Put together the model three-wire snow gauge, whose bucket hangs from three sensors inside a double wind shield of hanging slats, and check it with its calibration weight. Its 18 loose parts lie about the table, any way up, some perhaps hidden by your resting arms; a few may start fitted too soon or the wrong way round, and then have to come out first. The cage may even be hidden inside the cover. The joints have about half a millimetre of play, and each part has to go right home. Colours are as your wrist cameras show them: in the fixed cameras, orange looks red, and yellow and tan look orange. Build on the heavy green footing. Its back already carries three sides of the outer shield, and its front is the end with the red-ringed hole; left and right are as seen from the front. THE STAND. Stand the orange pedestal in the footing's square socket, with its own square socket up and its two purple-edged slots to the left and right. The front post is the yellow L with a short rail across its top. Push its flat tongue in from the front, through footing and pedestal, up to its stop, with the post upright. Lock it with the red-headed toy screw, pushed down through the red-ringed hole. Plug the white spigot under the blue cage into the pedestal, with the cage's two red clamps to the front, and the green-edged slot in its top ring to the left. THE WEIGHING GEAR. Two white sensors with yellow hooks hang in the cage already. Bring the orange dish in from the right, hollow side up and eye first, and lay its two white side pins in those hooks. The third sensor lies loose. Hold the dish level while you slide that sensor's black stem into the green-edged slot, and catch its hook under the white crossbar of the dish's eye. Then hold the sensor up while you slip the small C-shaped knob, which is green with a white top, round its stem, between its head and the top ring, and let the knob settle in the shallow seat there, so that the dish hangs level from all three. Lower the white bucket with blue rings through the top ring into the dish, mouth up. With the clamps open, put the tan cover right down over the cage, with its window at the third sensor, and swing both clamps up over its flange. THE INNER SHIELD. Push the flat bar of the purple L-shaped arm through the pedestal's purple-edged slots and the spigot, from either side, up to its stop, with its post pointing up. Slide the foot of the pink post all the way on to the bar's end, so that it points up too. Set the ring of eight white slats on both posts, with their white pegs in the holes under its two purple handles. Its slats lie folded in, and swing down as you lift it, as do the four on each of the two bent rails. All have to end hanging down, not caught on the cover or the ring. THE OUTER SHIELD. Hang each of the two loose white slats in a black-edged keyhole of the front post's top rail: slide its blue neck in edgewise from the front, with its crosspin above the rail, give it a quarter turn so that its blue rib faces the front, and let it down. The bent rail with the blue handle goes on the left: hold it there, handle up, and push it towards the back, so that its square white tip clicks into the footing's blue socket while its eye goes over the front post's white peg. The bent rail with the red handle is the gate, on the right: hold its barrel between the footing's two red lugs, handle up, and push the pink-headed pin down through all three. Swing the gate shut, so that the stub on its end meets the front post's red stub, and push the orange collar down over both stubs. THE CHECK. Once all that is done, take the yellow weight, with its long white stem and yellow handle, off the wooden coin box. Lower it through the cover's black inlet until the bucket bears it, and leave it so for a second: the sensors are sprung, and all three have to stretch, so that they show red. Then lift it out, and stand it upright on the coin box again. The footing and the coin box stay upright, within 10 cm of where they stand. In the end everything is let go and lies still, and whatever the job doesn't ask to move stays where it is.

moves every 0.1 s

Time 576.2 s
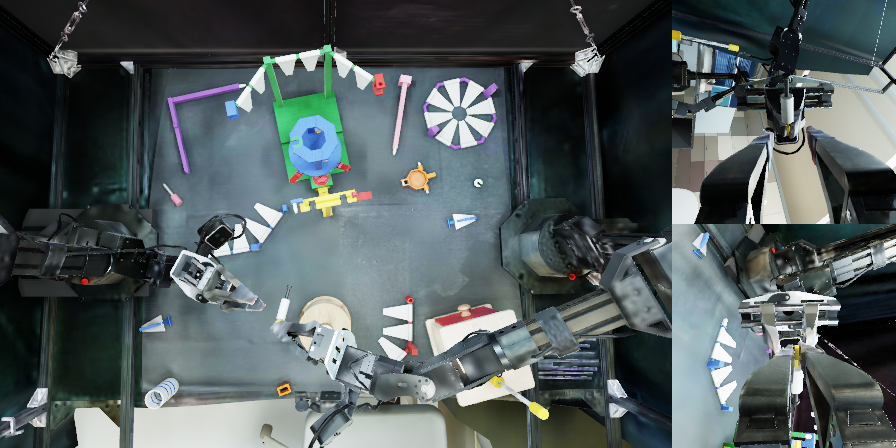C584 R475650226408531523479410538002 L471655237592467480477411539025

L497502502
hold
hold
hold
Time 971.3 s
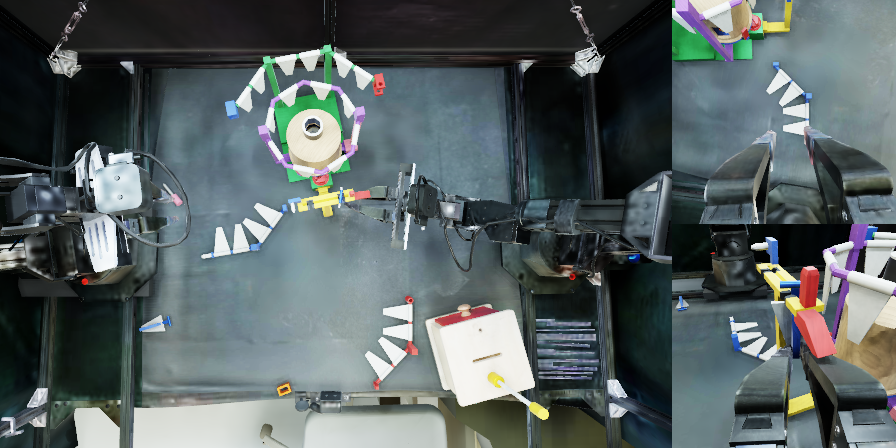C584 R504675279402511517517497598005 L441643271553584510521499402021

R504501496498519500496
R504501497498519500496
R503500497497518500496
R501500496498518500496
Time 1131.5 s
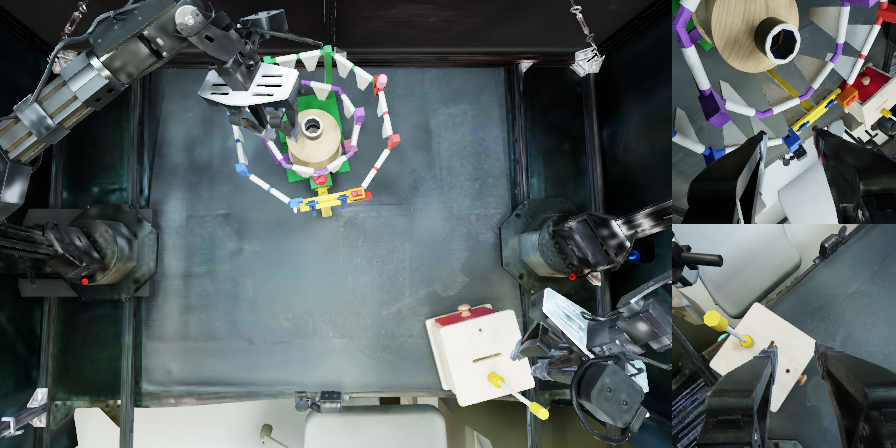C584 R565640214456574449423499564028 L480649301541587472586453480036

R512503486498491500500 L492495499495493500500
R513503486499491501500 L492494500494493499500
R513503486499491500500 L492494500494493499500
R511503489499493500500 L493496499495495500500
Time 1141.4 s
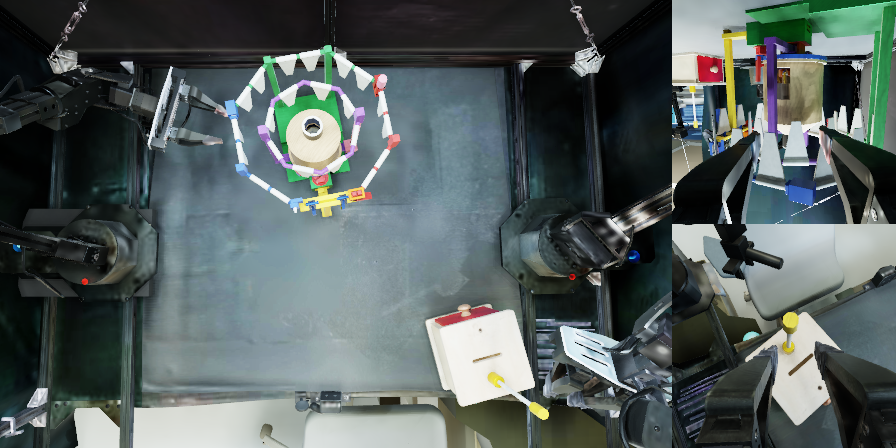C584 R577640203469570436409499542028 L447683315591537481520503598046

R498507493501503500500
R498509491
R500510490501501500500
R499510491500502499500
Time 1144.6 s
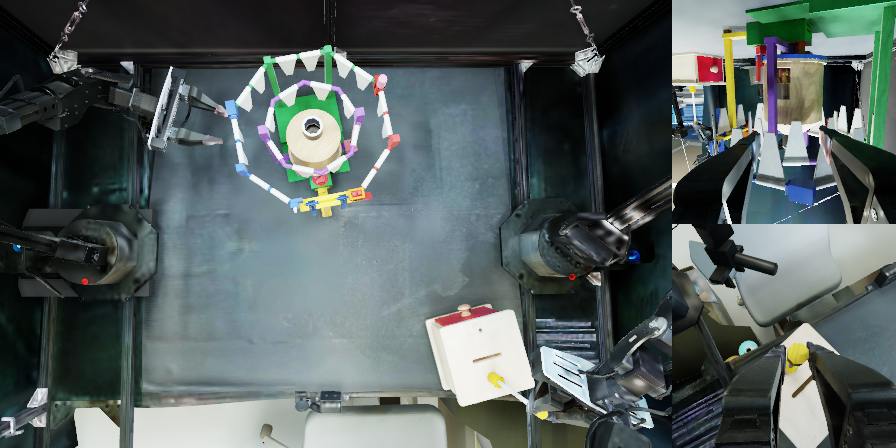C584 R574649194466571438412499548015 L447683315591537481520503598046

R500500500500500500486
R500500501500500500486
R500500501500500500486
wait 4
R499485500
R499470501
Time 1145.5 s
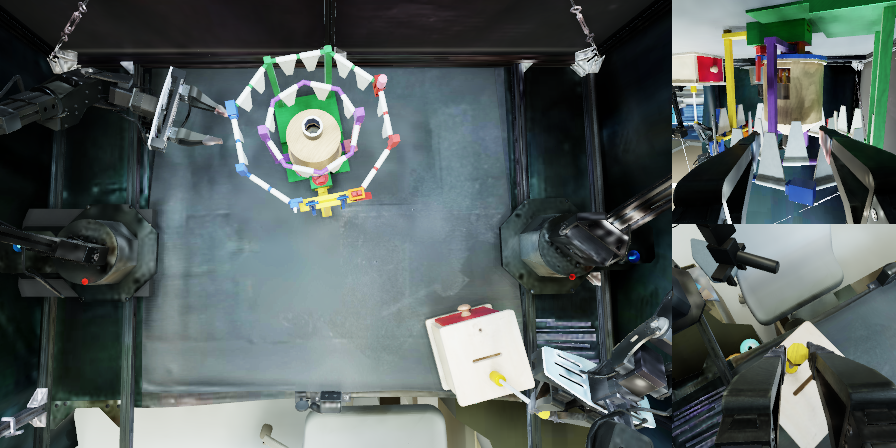C584 R574647195467572439412499547015 L447683315591537481520503598046

R481459503499507501490
R463455505499512502490
R463466506499512502490
R472478506499509501490
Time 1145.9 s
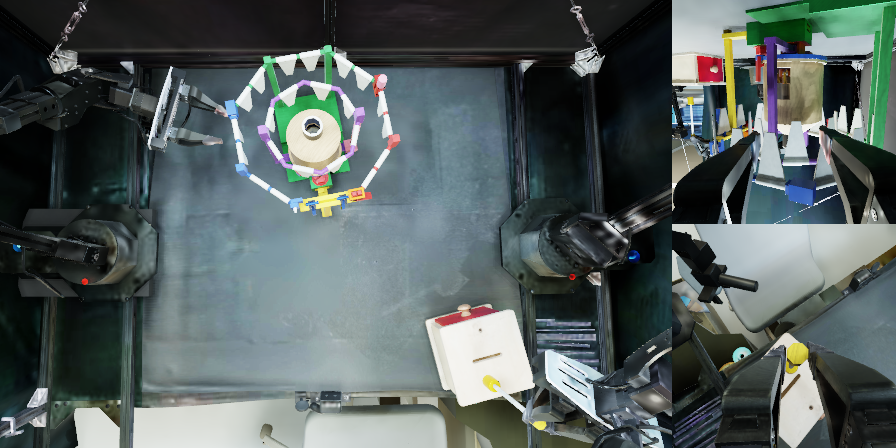C584 R565637196461572443417499556015 L447683315591537481520503598046

R479484504499507501490
R481485504499506501490
R481485505498506502490
R481485505498506502490
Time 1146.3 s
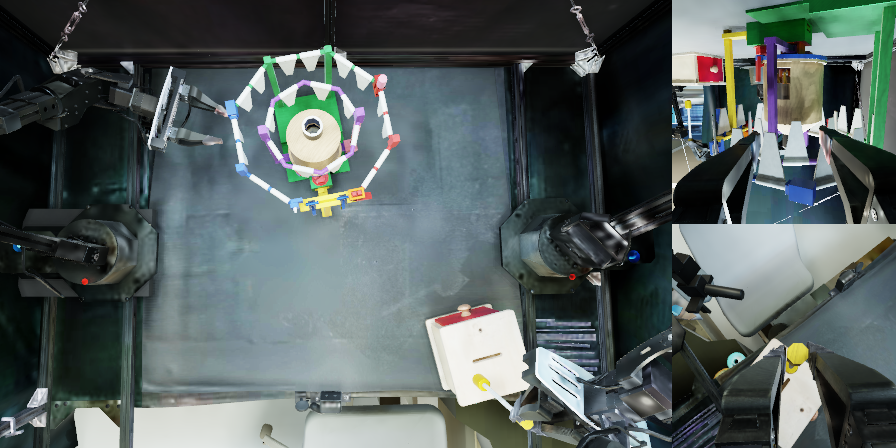C584 R560635197458572445420499560015 L447683315591537481520503598046

R481486504499506502490
R482486504499505502490
R482486505499506502490
R482485506498506502490
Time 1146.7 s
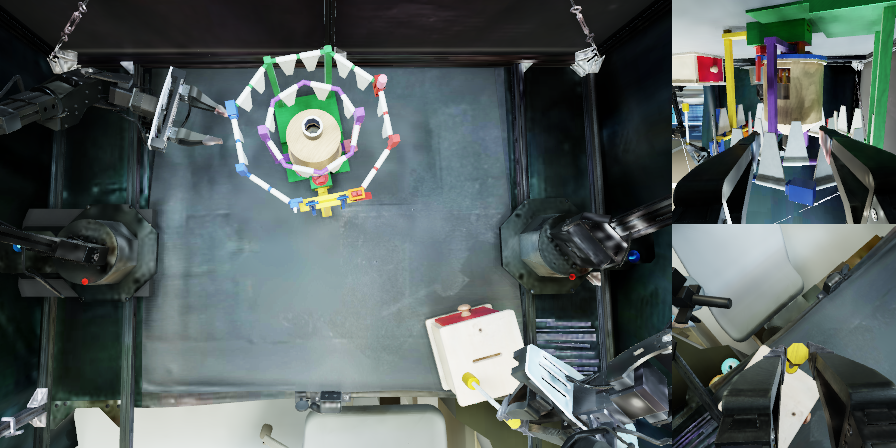C584 R554632199454572448424498565015 L447683315591537481520503598046

R482486507498506502490
R481486507499506501490
R482486507499506501490
R482486507499506502490
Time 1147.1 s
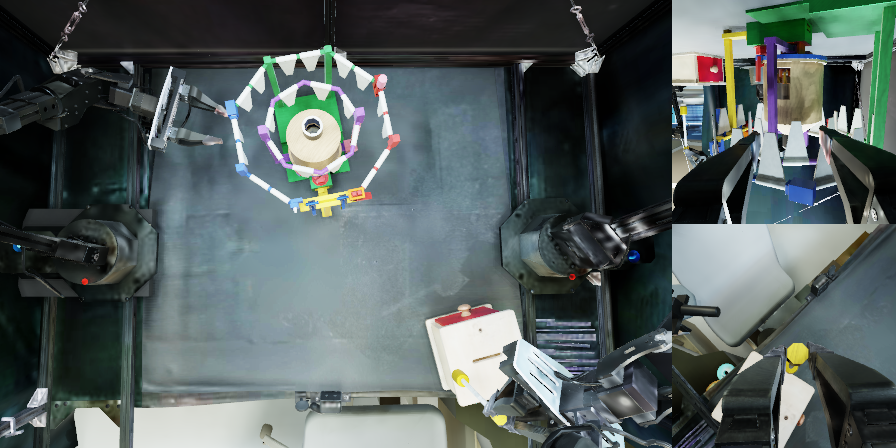C584 R549631201452573451428499569015 L447683315591537481520503598046

R482485507498506502490
R482485507498506502490
R483486508499506502490
R483487509499506502490
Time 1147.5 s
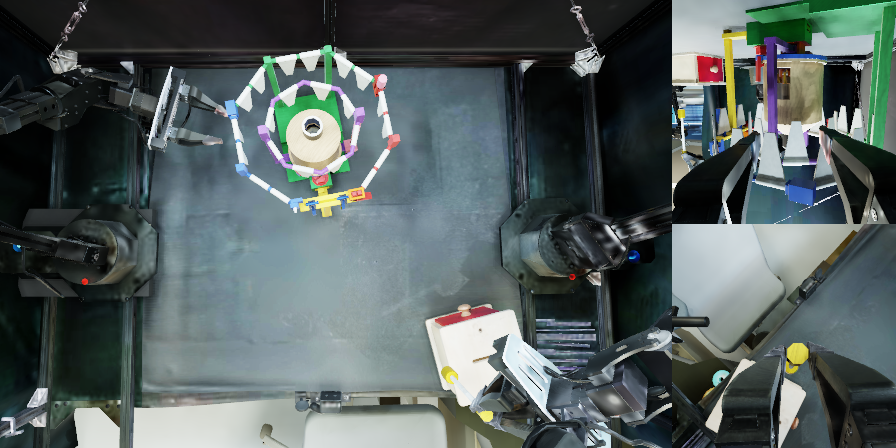C584 R544629202449573454432499573015 L447683315591537481520503598046

R483486510499505502490
R482486510499506502490
R483486510499506502490
R484486509499505502490
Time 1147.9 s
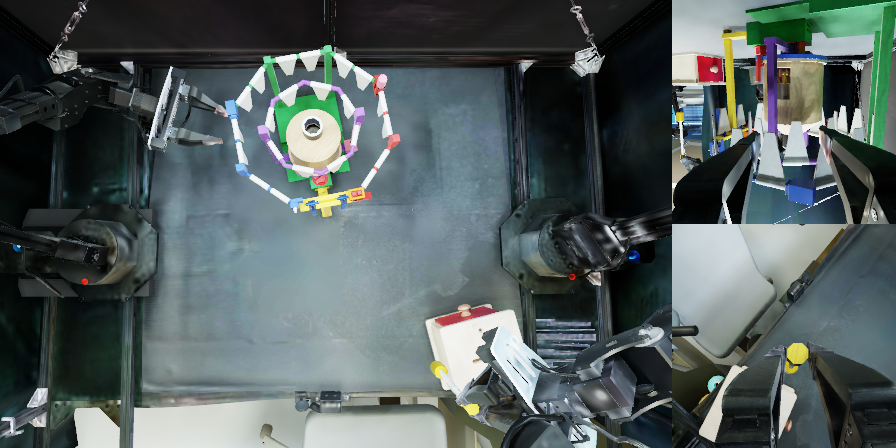C584 R539627205447573457436499577015 L447683315591537481520503598046

R483486510498506502490
R483486510498506502490
R484486511499506503490
R485486511499505503490
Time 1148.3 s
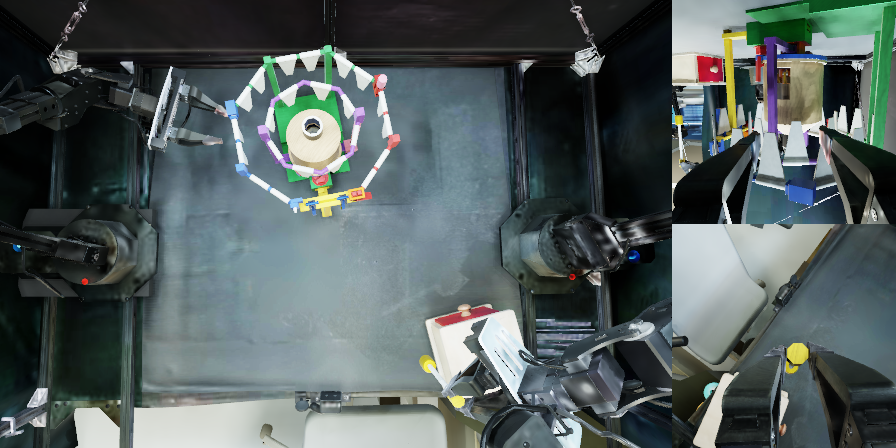C584 R534625208444573460441499580015 L447683315591537481520503598046

R484486511499505503490
R484486512499506502490
R484486513499506502490
R484486513499506502490
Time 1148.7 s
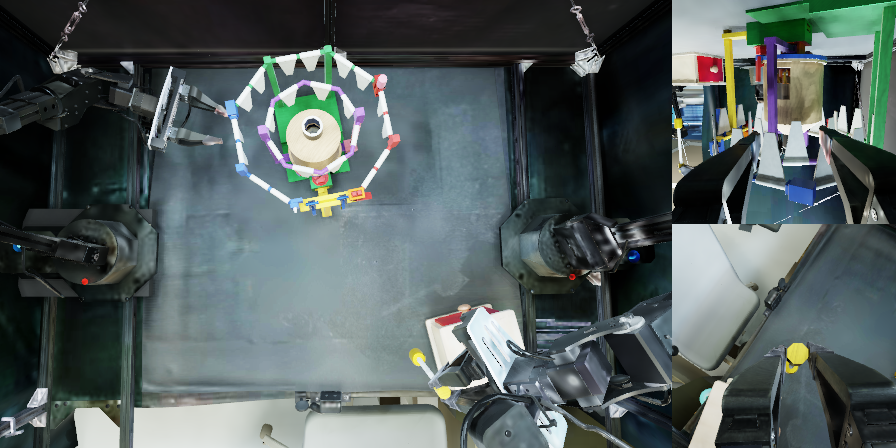C584 R529624212442573463445499584015 L447683315591537481520503598046

R484487513499506503490
R485487512499505503490
R486486512499505503490
R486486513499506503490
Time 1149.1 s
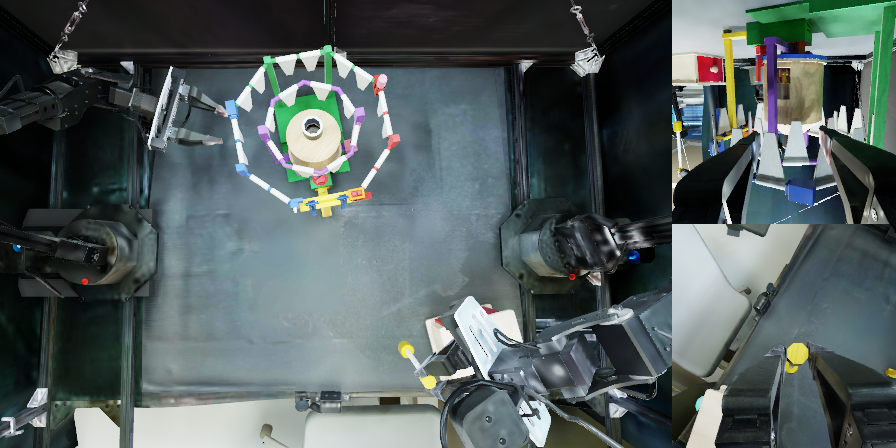C584 R525623215440573466449498586015 L447683315591537481520503598046

R486487514499506502490
R486487515499506502490
R486487516499506503490
R486486515499506503490
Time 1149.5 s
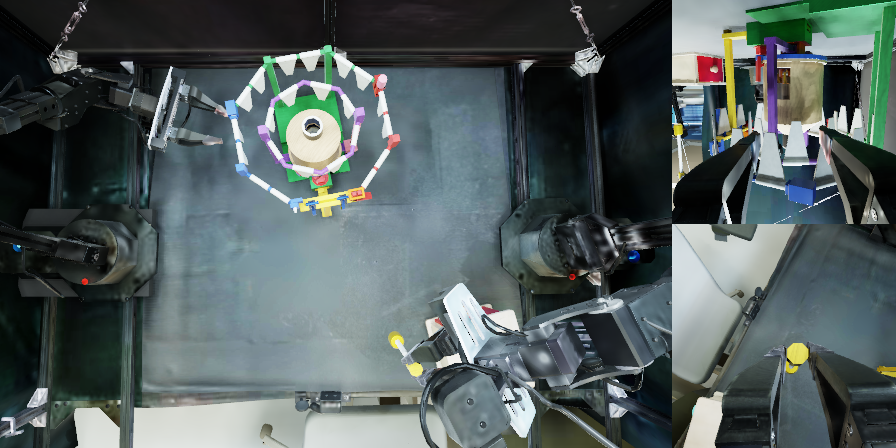C584 R520622219438573470454499589015 L447683315591537481520503598046

R486486514499505503490
R487487514500505502490
R487487515500505502490
R488486515499505503490
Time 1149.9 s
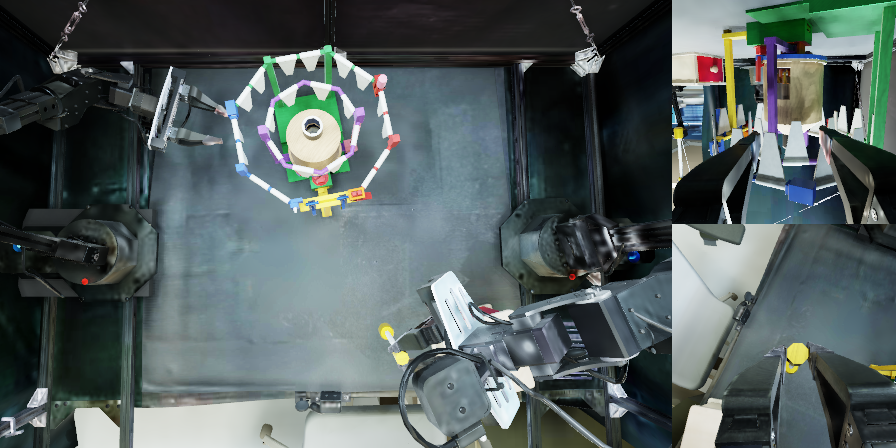C584 R515620223437573473459498591015 L447683315591537481520503598046

R488486516499506503490
R488486516499506503490
R488487516500506503490
R488487517500506503490
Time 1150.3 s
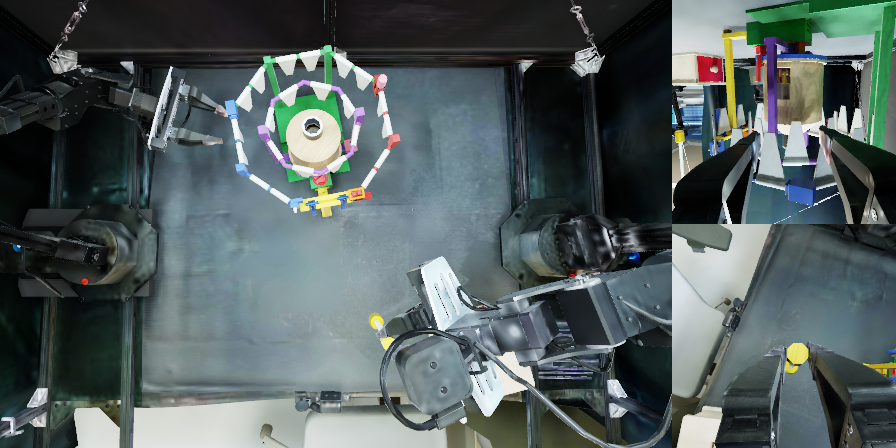C584 R511619227436573476464498593015 L447683315591537481520503598046

R488487518500506503490
R489487516499505503490
R490486517499505503490
R490486517499505503490
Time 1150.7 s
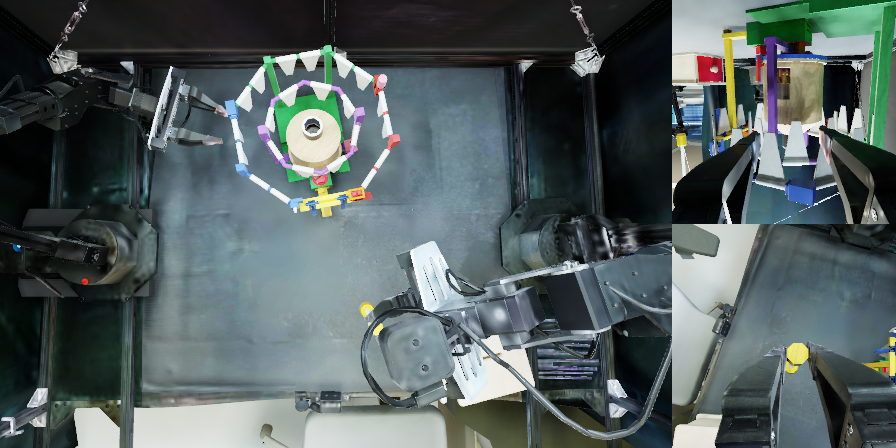C584 R508619232435573479469499595015 L447683315591537481520503598046

R490486517500505503490
R491486517500505503490
R491486518500506503490
R491487518500506503490
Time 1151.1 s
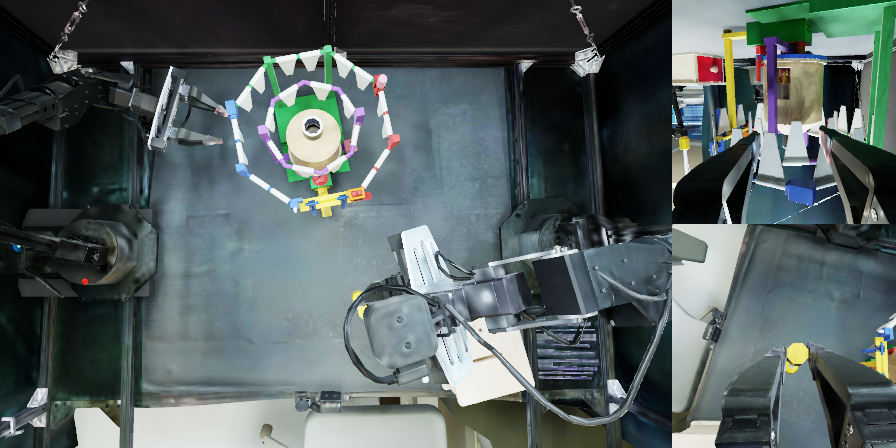C584 R504618237434573483473498596015 L447683315591537481520503598046

R491487519500506503490
R491487517500505503490
R492486518500505503490
R493486518500505503490
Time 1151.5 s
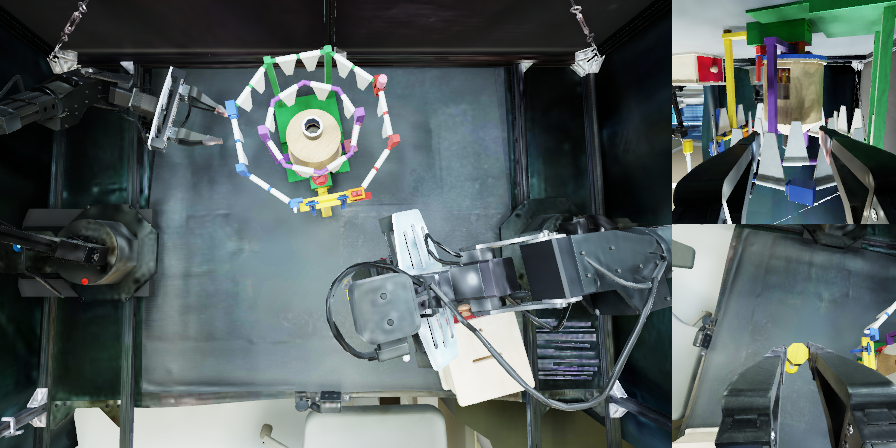C584 R501617242433573486478498598015 L447683315591537481520503598046

R493486519500506503490
R493486520500506503490
R493486519500505504490
R493487520500505504490
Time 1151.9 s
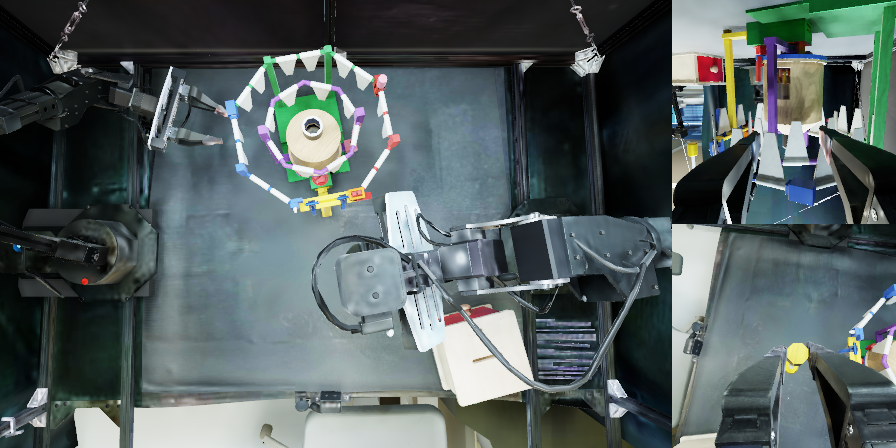C584 R499617246433573490483498598015 L447683315591537481520503598046

R493486520500506504490
R493485518500505504490
R494486518500505503490
R495488519500505503490
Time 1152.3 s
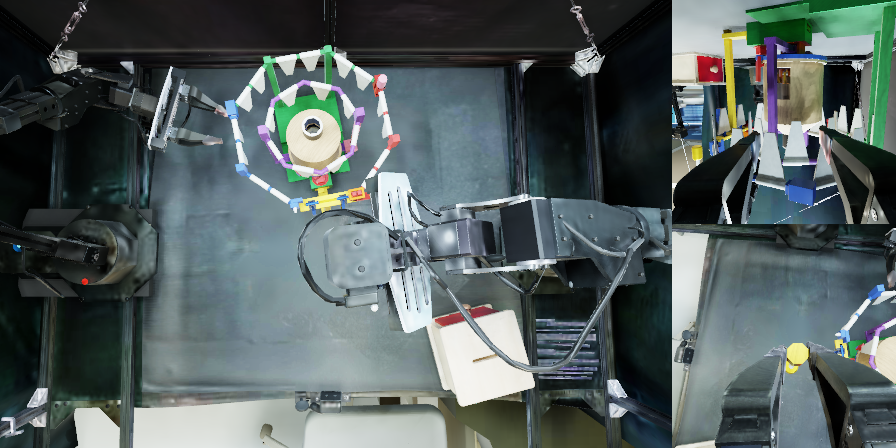C584 R495616252432573493488498599015 L447683315591537481520503598046

R496487520500505503490
R495487520500505503490
R495487520500505504490
R496487520500506504490
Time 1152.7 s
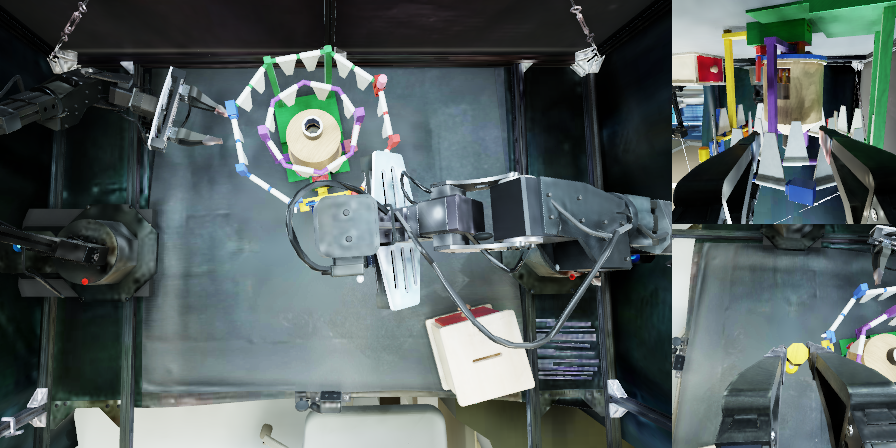C584 R493616258432573496493498600015 L447683315591537481520503598046

R496487520500506504490
R496486518501505504490
R496487519501505503490
R496487520500505503490
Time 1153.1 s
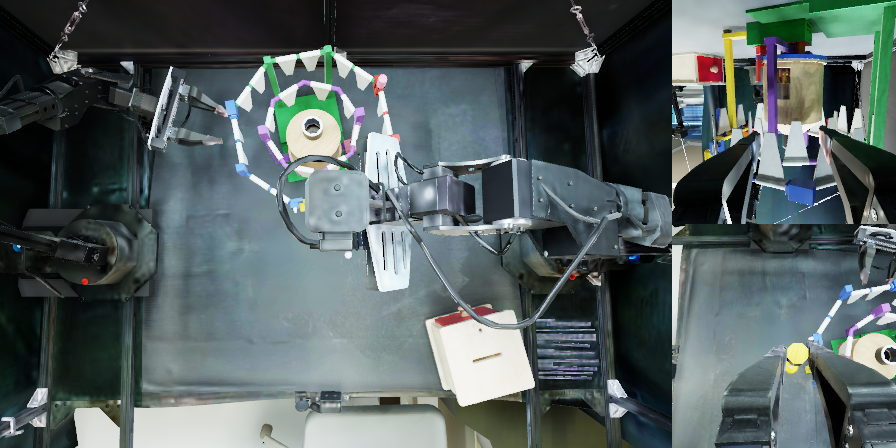C584 R491616264432573500497498600015 L447683315591537481520503598046

R497489521500505503490
R498489521500505504490
R498488520501505504490
R497488520501505504490
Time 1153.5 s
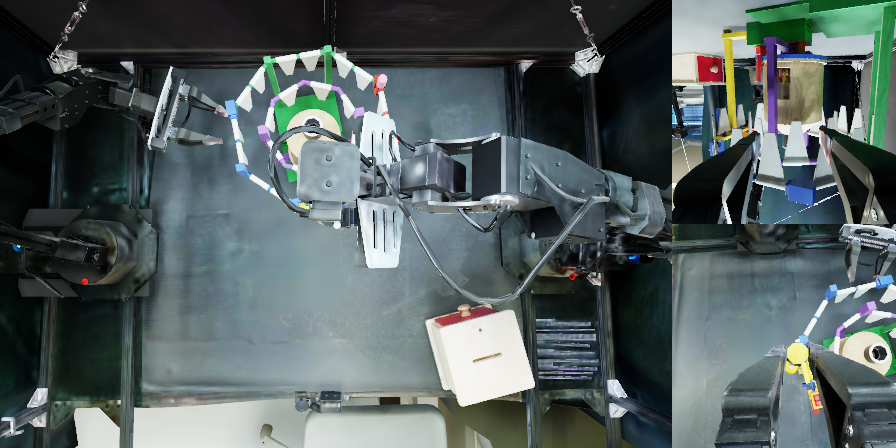C584 R490617269432573503502498600015 L447683315591537481520503598046

R497488520501505504490
R497487520501505504490
R498487520501505504490
R499488520501506504490
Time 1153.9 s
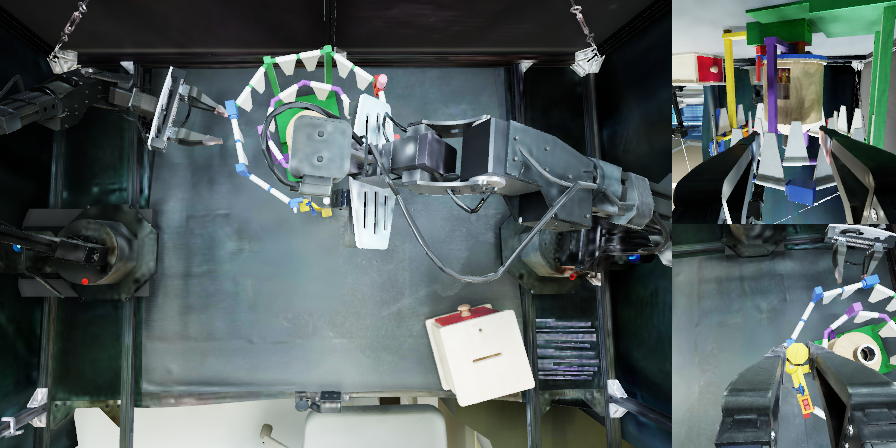C584 R488618275432573506507498600015 L447683315591537481520503598046

R500489521501506504490
R499488521501505504490
R499488522501505504490
R499489521501505504490
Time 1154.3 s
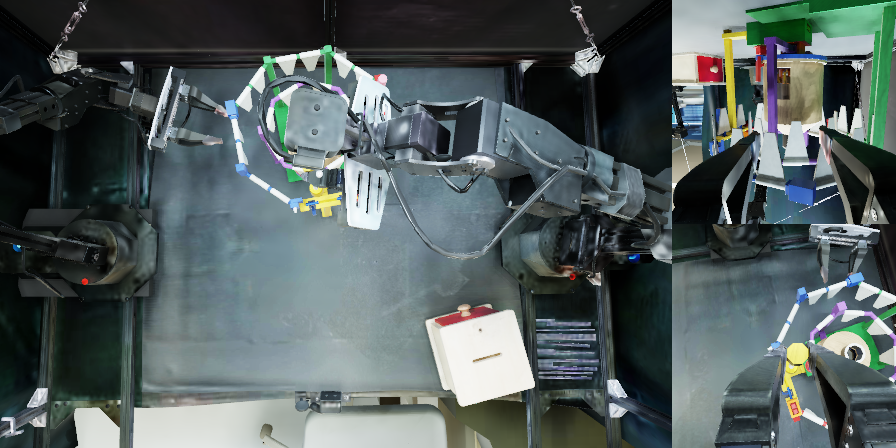C584 R487619281433573509512498599015 L447683315591537481520503598046

R499488521501505504490
R499488519501505504490
R500488519501505504490
R501488520501505504490
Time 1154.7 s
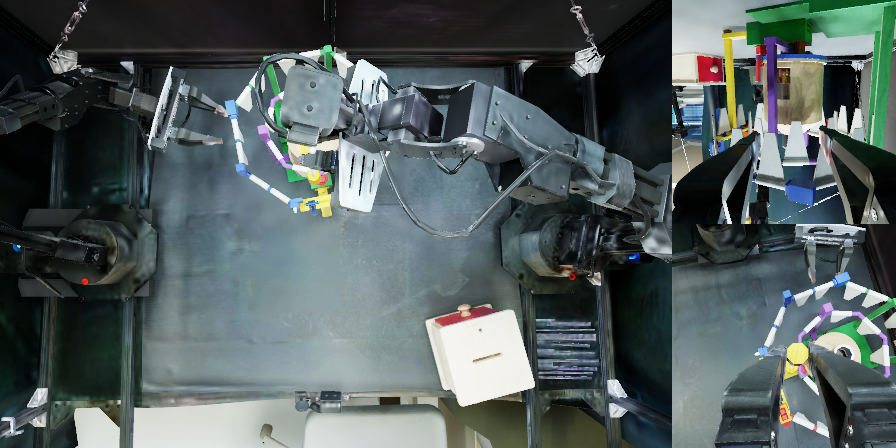C584 R486620287433573512516498599015 L447683315591537481520503598046

R501488521501505504490
R501487522501505504490
R501487521501505504490
R501488521502505504490
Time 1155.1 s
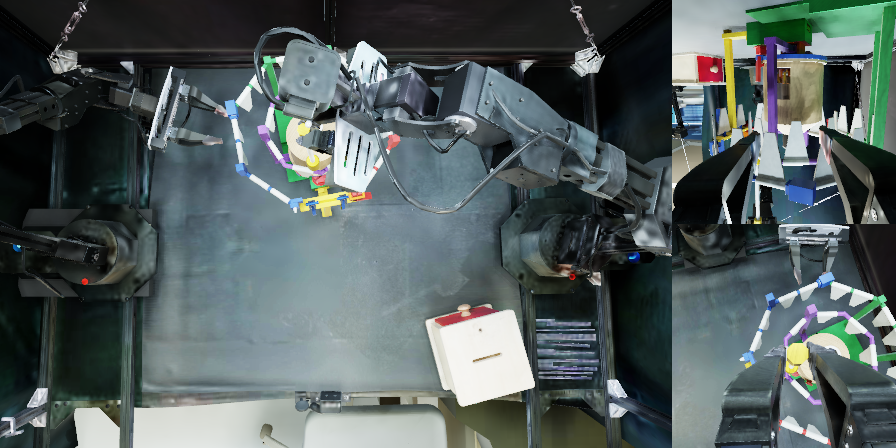C584 R486621293434573515520498598015 L447683315591537481520503598046

R502487520502505504490
R502487520501505504490
R502487518501505504490
R502487517501504504490
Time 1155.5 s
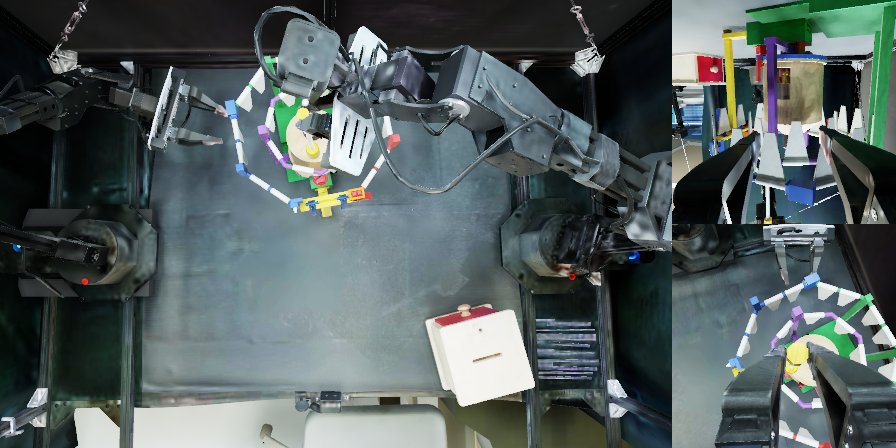C584 R486622298435573518524498597015 L447683315591537481520503598046

R502487515502504504490
R503486515502503504490
R503485514502503504490
R503485513502503504490
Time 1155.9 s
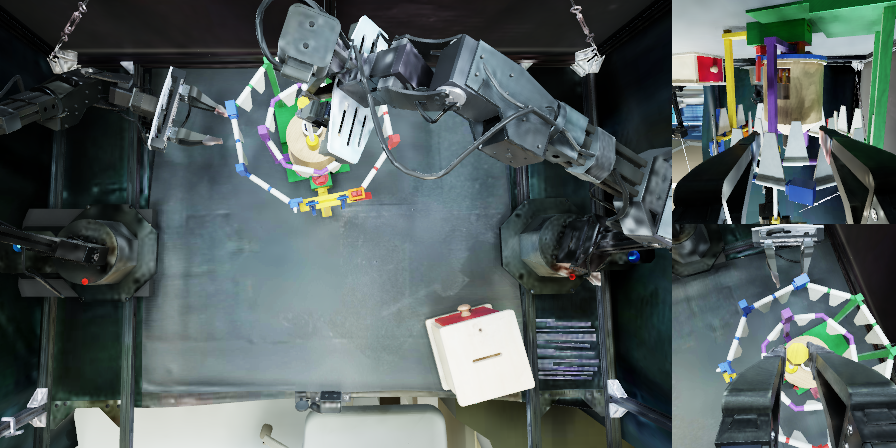C584 R486623302435573520527498596015 L447683315591537481520503598046

R503486511502503504490
R502485510502503504490
R503486510502503503490
R503486510501503504490
